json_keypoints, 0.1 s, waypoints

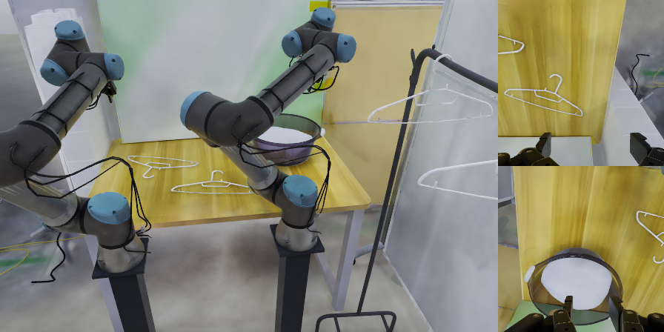R 340 -397 448, 45 1 -89, -13 99 -5, 43. L 377 371 427, 48 2 -88, -2 100 1, 88. Camera -915 14 871, 85 -14 -51, -16 -99 0
{"right": {"points": [286.3, -398.7, 555.0, 344.4, -428.2, 449.4, 336.1, -365.7, 446.2]}, "left": {"points": [319.8, 369.0, 532.3, 376.4, 425.0, 427.6, 378.6, 317.4, 426.6]}}

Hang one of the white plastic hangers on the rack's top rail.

{"right": {"points": [224.9, -436.4, 590.5, 283.0, -463.3, 484.3, 260.9, -405.7, 475.9]}}
